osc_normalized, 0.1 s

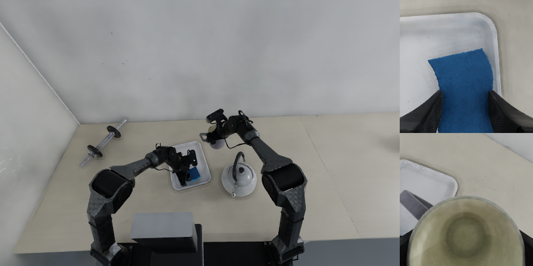R 466 -102 182, 43 29 -86, 57 -82 0, 88. L 329 42 54, 6 -31 -95, -99 -16 -1, 49. Camera -83 -31 887, 62 1 -78, -2 -100 -3

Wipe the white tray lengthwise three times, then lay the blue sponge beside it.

[0.000, 0.000, 0.000, 0.000, 0.000, 0.000, 0.08, 0.000, 0.000, 0.000, 0.000, 0.000, 0.000, 0.04]
